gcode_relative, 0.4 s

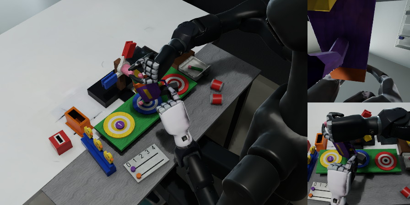R 452 143 330, 64 76 0, -76 64 -10, 14, tips 12 101 167, 13 135 184, -2 93 119, -22 96 123, -41 100 123. L 382 44 221, 78 -62 6, 1 11 99, 28, tips 31 107 165, 32 157 173, 30 105 106, 50 108 102, 68 113 99. Camera -67 579 1036, 43 -45 -78, -72 -70 0

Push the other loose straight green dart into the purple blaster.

T1 G91 G1 X-1.9 Y-1.8 Z-1.4 A0.9 B2.3 C7.0 S0.0
T2 G91 G1 X-1.1 Y-1.7 Z-0.7 A0.0 B-0.1 C-0.2 S4.4
